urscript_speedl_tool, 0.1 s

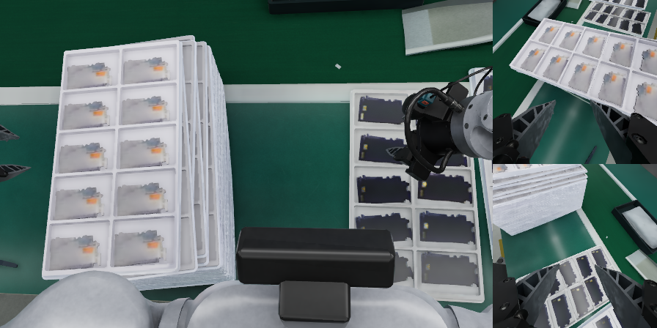R 142 771 337, -43 83 35, 49 -11 86, 54. L -447 755 324, 41 87 27, 42 9 -91, 55. Camera 1002, -11 93 36, 99 11 0

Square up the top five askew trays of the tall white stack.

speedl(in_tool([0.039, -0.013, 0.044, 0.06, -0.05, -0.10]), a=5) # right
rq_move(90) # right
speedl(in_tool([-0.013, -0.010, 0.015, -0.09, -0.09, 0.13]), a=5) # left
rq_move(89) # left
